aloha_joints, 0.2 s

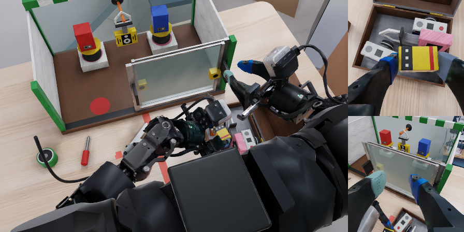R joints -20 94 -39 125 72 -21 41, 267 -174 280, 89 40 -21, 41 -91 0, 32. L joints -27 -6 64 71 -19 -27 27, 224 -153 92, 8 -76 -64, -99 -11 0, 41. Camera -51 66 787, 45 -16 -88, -34 -94 0
[-0.463, -0.097, 1.123, 1.237, -0.330, -0.467, 0.465, 0.45, -0.346, 1.640, -0.678, 2.177, 1.252, -0.358, 0.714, 0.34]

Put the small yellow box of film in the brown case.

[-0.507, -0.082, 1.196, 1.191, -0.357, -0.451, 0.435, 0.32, -0.346, 1.640, -0.678, 2.177, 1.252, -0.358, 0.714, 0.35]
